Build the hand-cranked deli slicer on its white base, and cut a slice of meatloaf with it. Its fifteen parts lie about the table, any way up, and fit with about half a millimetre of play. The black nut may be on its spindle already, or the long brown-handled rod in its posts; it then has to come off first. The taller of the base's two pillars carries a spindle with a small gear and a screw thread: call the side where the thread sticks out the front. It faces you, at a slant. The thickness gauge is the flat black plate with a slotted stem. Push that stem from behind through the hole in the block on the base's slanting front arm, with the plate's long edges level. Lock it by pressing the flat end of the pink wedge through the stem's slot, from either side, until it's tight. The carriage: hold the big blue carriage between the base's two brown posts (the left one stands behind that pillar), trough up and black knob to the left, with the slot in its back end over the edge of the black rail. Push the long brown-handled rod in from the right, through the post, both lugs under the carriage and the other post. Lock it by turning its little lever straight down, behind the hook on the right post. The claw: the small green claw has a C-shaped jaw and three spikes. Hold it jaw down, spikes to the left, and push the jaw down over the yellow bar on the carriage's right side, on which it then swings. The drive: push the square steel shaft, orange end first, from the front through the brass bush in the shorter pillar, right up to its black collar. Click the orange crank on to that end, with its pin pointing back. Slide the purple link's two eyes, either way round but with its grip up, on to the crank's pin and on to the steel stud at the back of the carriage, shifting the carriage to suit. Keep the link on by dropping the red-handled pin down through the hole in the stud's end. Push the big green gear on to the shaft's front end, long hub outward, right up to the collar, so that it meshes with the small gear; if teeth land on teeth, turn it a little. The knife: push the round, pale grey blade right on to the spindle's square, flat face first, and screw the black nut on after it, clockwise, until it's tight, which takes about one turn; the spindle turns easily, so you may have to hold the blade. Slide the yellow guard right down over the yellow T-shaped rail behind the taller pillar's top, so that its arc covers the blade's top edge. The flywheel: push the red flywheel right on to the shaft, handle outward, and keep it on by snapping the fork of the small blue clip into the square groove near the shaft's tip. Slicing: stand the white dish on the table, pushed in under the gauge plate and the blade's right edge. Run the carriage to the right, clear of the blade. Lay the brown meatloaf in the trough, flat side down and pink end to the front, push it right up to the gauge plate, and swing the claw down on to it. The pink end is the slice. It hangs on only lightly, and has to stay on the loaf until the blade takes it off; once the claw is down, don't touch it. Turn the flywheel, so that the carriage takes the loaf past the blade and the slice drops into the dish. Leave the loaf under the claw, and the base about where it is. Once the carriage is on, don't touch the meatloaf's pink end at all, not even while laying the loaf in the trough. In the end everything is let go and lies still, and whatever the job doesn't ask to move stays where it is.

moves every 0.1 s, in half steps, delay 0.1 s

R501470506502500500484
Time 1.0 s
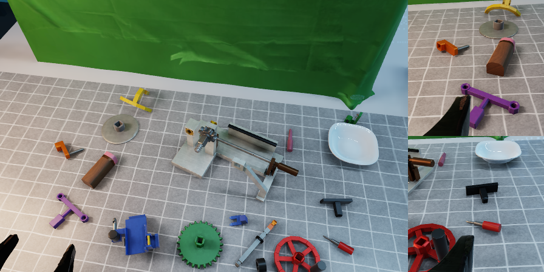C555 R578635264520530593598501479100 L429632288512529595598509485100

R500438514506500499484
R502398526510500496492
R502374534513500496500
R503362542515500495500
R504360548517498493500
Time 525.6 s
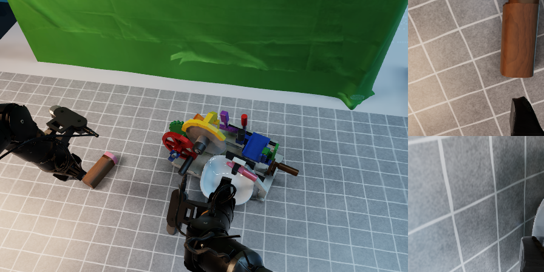C555 R513654318518574564521433571006 L430640329508598516586501449022

R504494511
R502494512
R502494512
R504494511
R504494511
R504494511
R504494511
R504494510
R504494510
R504494510
R503494508
R503496508
R503496508
R503496506
R503496506
R505496505
R505496505
R503496506
R503496506
R505496505
R505496505
R505496505
R505496505
R503506508
R503522508
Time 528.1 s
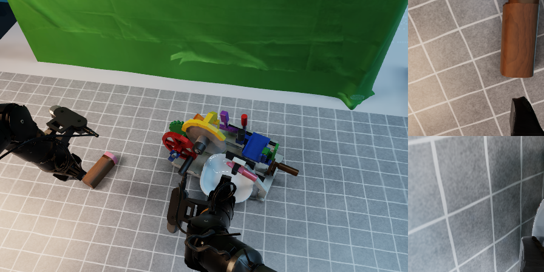C555 R513653319518574565520433571006 L430640329508598516586501449022

R503532506
R503524504
R502514500
R504508497
R506508497
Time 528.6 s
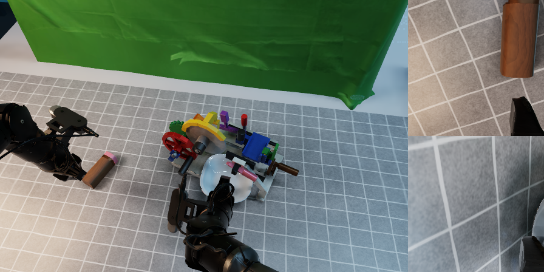C555 R512656320518573566520432570006 L430640329508598516586501449022

R506508497
R506508497
R506508497
R505508495
R503506495
R502504498
R502502498
hold
R502504498
R502502498
R502504498
R502504498
R502502498
R502502498
R502502498
R502502498
R502504498
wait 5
R500502500500500500516 L501520504500498500528
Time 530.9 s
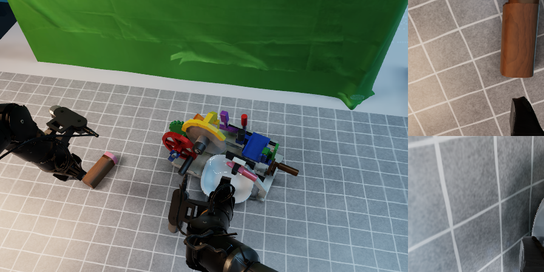C555 R513657320518573566520432570006 L430640329508598516586501449022

R500500500500500500516 L501540508498498498528
R500500500500500500510 L504552510498498498516
L503556508
R492474479 L505536505
R489450457 L503520504
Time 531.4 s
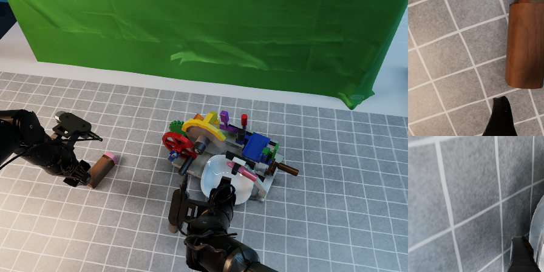C555 R513657320518573566520432570021 L430647330508599514587500450048

R506432442486500502500 L502508502
R529426436474502504500 L504506499
R555450444457498511500 L504506499
R573478453449496519500 L502506498
R568486462450488529500 L504506499
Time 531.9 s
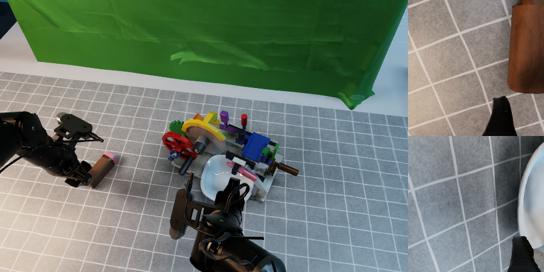C555 R517645311514582555524443579021 L430647330508599515587500450048

R553482466458484540500 L504506499
R528460477474478549500 L502506498
R512442490487476555500 L504506499
R501428504503478554500 L504506499
R498422513513480551500 L502506498
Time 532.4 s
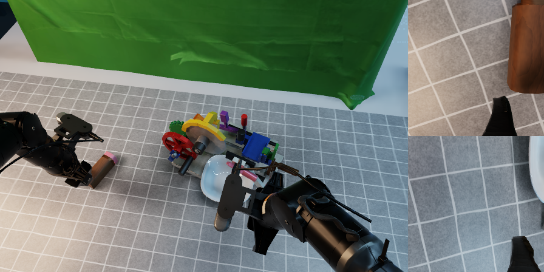C555 R528639306482593533528473592021 L430647330508599514587500450048

R497428517519484541500 L504506499
R497434517520488533500 L504506499
R496454513516492522500 L502506498
R493470507510494512500 L502506500
R492482503507496505500 L504506499
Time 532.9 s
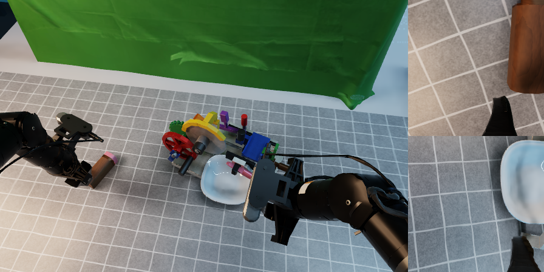C555 R529629308461584538528471592021 L430647330508599514587500450048

R494488503505498503500 L504506499
R494488503505498503500 L502506500
R494488503505498503500 L504506499
R494488503505498503500 L504506499
R494488503 L502506500
R494488503 L502506500
R496490503 L504506499
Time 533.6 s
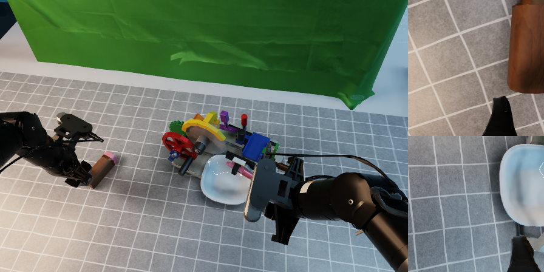C555 R528629308461584538527471592021 L430647330508599514587500450048

R498492502 L504506497
R498494502 L502506498
L502506500
L504506499
L504506499
L504506499
L502506500
L502506500
L502506498
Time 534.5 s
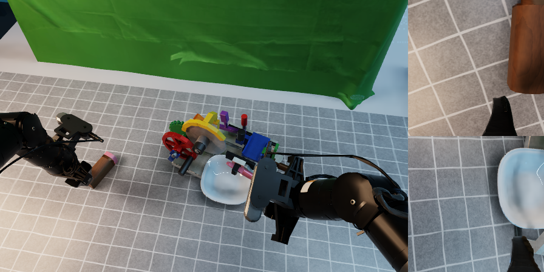C555 R528628309460583539527470591021 L430647330508599515587500450048

L502506498
L502506498
L502504500
L502504500
L502504500
L502504500
L505528505
L510576512
L513594514
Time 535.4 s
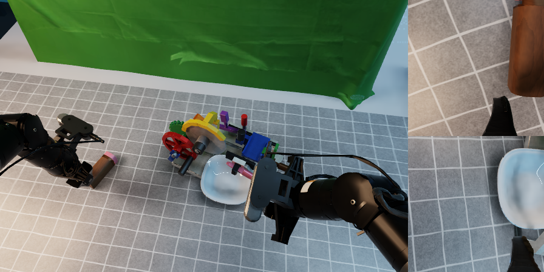C555 R528628309460583539527470591021 L430652331508599515587500450048

L510568508
L505530505
L503506504
hold
hold
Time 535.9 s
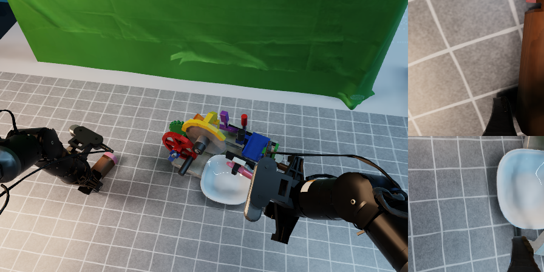C555 R528628309460583539527470591021 L431660332508599515587500450048

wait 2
L502500498500502500492
L502500498500500500492
L500500498500500500485
L500500500500500500485
L500498500500500500485
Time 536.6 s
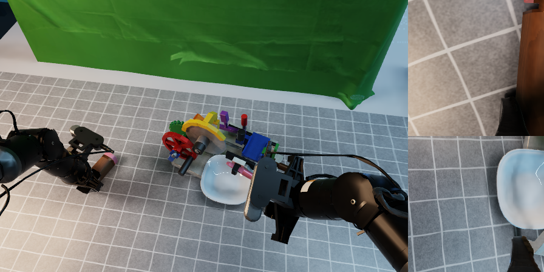C555 R528628309460583539527470591021 L432661332508599514587500450034

L500498500500500500485
L500498500500500500492
L500498500500500500492
L500498500500500500492
hold
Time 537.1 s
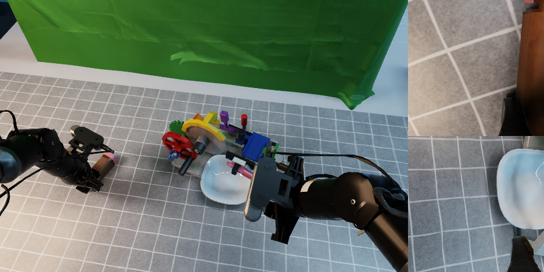C555 R528628309460583539527470591021 L432661332508599514587500450034

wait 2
L508476497500504500490
L515454493500508500490
L553452477500530500490
L586456467502550500490
L606470453504564499490
L612480442504568497490
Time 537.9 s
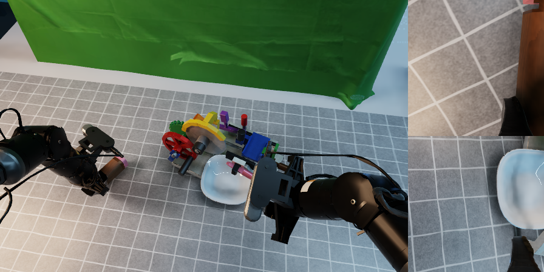C555 R528628309460583539527470591021 L441656328511599512577499436034

L607486429502568498490
L602486423502570498490
L597486416502570498490
L592486411503572495490
L578490413503566495490
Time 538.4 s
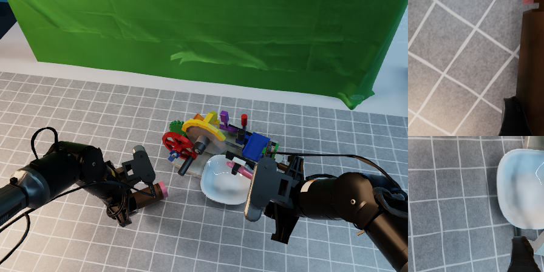C555 R528628309460583539527470591021 L465654312517598505532499405034

L567494419503560495490
L542512448502538498490
L522528474502520498490
L508522497504506497490
L503512504
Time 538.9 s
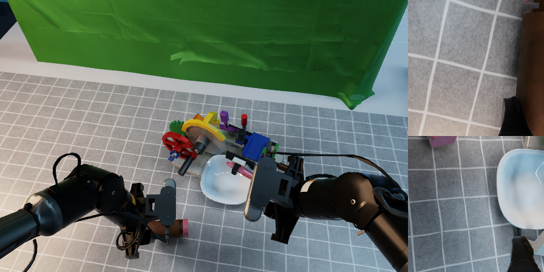C555 R528628309460583539527470591021 L473657301520598500506499400034

L503504506
L503500504
hold
hold
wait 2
L500502502
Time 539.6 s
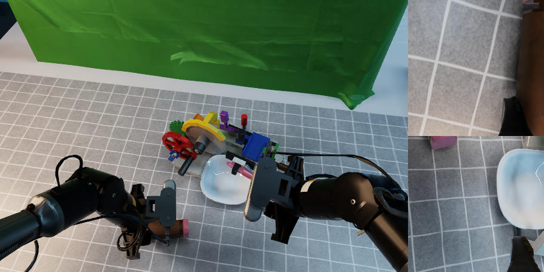C555 R528628309460583539527470591021 L473657301520598501506500400034

L500506500
L500508500
L500510500
L500510500
L500510502498500502490
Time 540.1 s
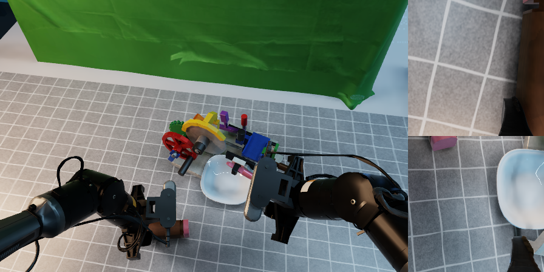C555 R528628309460583539527470591021 L473658301520598501506500400034

L500510502
L500508502
L501506504
L503504504
L503506504
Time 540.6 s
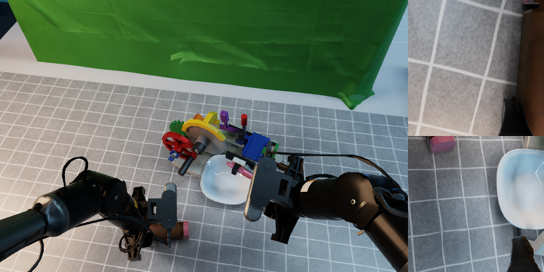C555 R528628309460583539527470591021 L473660301520598500506499400034

L500506502
L500504502
hold
hold
hold
R500500500500500500529 L500502500500500500514
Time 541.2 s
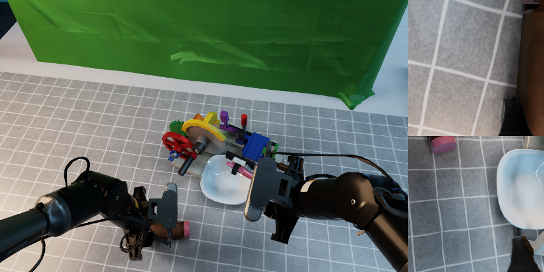C555 R528628309460583539527470591021 L473660301520598501506499400034

R500500500500500500529 L500500500500500500509
R500500500500500500516 L500500500500500500505
hold
L489472498500502502500
L481444497501502504500
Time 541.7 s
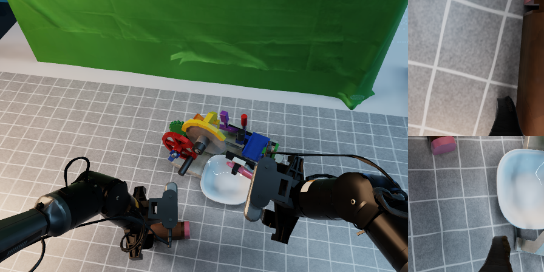C555 R528628309460583539527470591050 L473660302520598501506500400043

R472510501494492503500 L444432508513514528500
R441520502489486508500 L408432522527526550500
R408536498484476511500 L386432542540530566500
R386550489476470512500 L382426555547530571500
R377558479474466515500 L394412567552524568500
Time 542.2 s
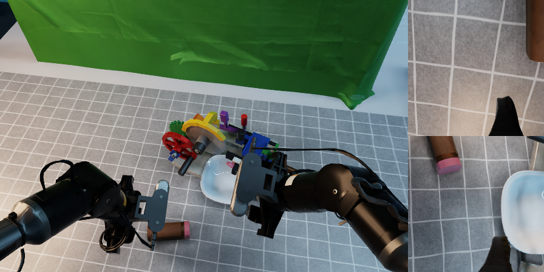C555 R516631310452582532521475595050 L459648306494598518487517402043

R374558473472466515500 L405398573554520564500
R376558465474466515500 L417386573558508551500
R377558460474466515500 L425378570559500538500
R389554456474468513500 L435400546553478503500
R401550454476472512500 L443426524544462472500
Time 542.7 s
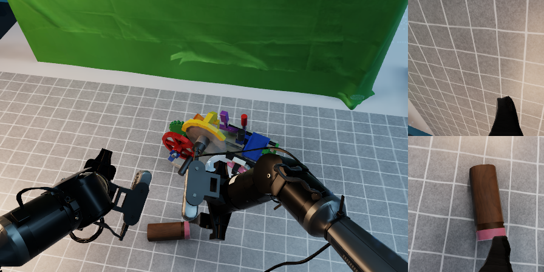C555 R491641307439579509503491600050 L444629319469579552471544415043

R424546462481480509500 L456462502531448446500
R442542471489486506500 L468486493523446435500
R468530479492490501500 L482496489518444426500
R485518486496494501500 L488494488517444424500
R495510493 L490486492519444424500
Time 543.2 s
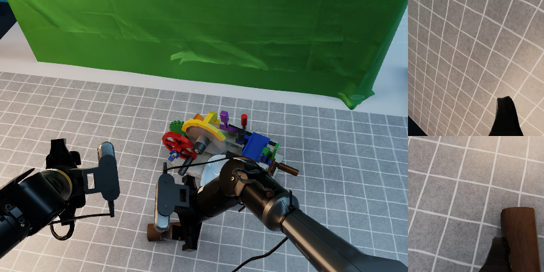C555 R480647302436576498495498600050 L438625318482581556524558422043

R497508494 L489480494521444425500
R499508494 L487472498523444425500
R499508494 L488466502525444425500
R501508494 L487460504526444428500
R501510494 L483458505526446430500
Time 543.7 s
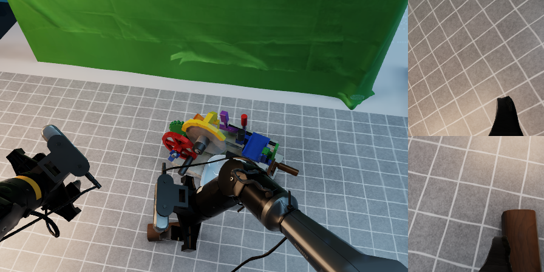C555 R480647302435576498495498600050 L435621317500577564576542450043

R499510494 L481458505526452439500
R499510492 L479460506523458445500
R501510492 L480462503520464452500
R501510492 L480464503519468458500
R501510492 L482468503518472464500
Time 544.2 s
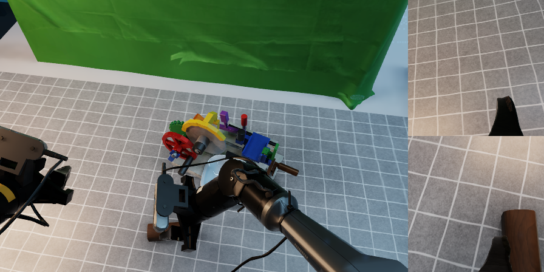C555 R480647302435576498494498600050 L432614318506566575597515479043

R501510492 L484470503517476469500
R501510492 L488478502511484480500
R501510494 L492486501506490489500
R501508496 L494490501505494495500
R501506496 L496492501504496497500
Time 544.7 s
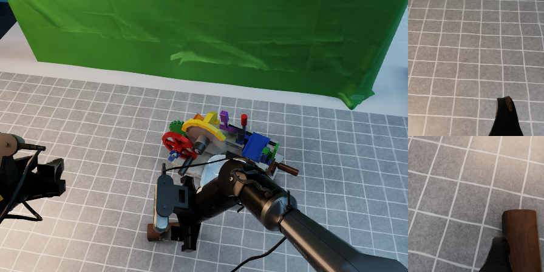C555 R480648302435576497494498600050 L430612318507561579599503489043

R501504496 L496492499
R501504496 L494492499
R501504496 L494492499
R501504496 L496492499
R501504496 L496492501
R501504496 L496492501
R501504496 L494492499
R499502496 L496492499
R500502498 L496492499
L496492501
L496492499
L496492499
L494492499
L494492499
L496494501
L496494501
L496492499
L496492499
L496494501
L496492501
L496492499
R482518499 L496492499
R451556498502502498500 L496492501
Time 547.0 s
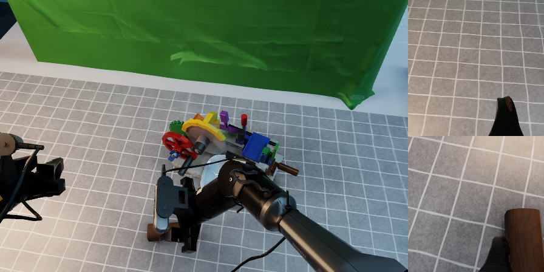C555 R480649301436576496493500600050 L430611318507561579599502490043

R437572499 L496494501
R452552504504506499500 L494492499
R477520510504506501500 L494492499
R493496516504506501500 L496492501
R499492516504504501500 L496492501
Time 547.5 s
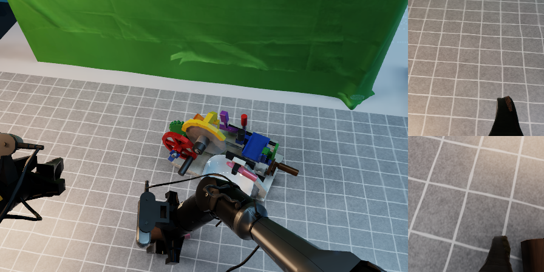C555 R472659298437578494492501600050 L430611318507561579599502490043

R498492514504504501500 L496492499
R500496512504504501500 L494492499
R500496512504504501500 L496492501
R500496512 L496492501
R502496512 L496492499
R502496512 L496492499
R502496512 L496492501
R500496510 L496492501
R500496510 L496492499
R502496512 L496492501
R502496512 L496492501
R502496512 L496492499
R500496510 L496492499
R500496510 L496492501
R502498510 L496492501
R502498510 L496492499
R502496510 L496492499
R501498508 L496492501
R501498508 L496492501
R502496510 L496492499
R501496508 L496492499
R501498508 L496492501
R501496508502502502492 L496494501
R501496508502502502492 L496492499
R501498508502502502485 L496492499
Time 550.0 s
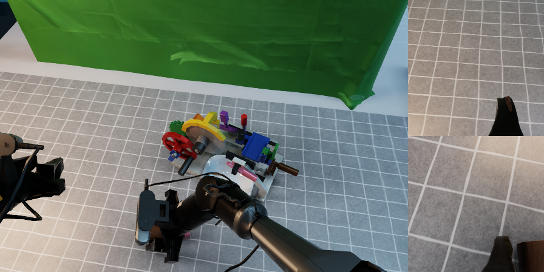C555 R472659299437577495493500600045 L430611318507561579599502490043

R502498510504502499485 L496492501
R501498508504502499485 L496492501
R501498508502502500485 L496492499
R501498508504502499492 L496492499
R501498508504502499492 L496492501
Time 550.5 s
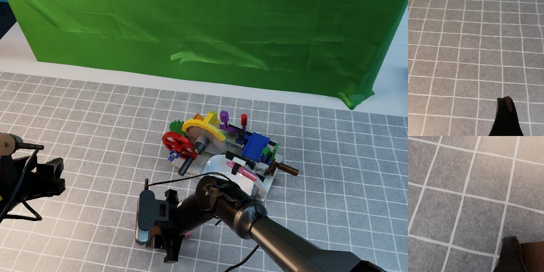C555 R471658299437577495493500600035 L430611318507561579599502490043

R502498510504502499492 L496494501
R504498510 L496492499
R504498510 L496492501
R502498510 L496492501
R501498508 L496492499
R502498510 L496492499
R504498510 L496492501
R504498510 L496492501
R502498510 L496492499
R502498510 L496492499
R502498510 L496492501
R504498510 L496494501
R504498510 L496492499
R501498508 L496492499
R501498508 L496492501
R501498508 L496492501
R501498508 L496492499
R501498508 L496492501
R501498508 L496492501
R501498506 L496492499
R501498506 L496492499
R501498504 L496494501
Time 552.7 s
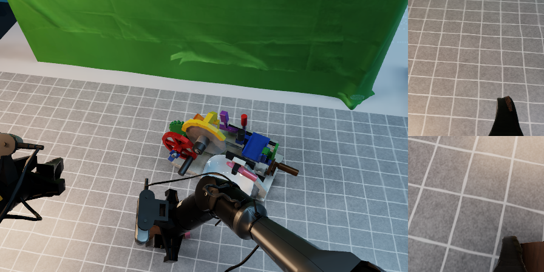C555 R471658299437577496494500600035 L430611318507561579599502490043

R501498504 L496494501
L496492499
L496492499
R503480504500504500490 L496492501
R503460504500506500490 L496492501
R508434511500516500490 L496494499
R511410514501524504490 L496494499
R526402524501544506490 L496492501
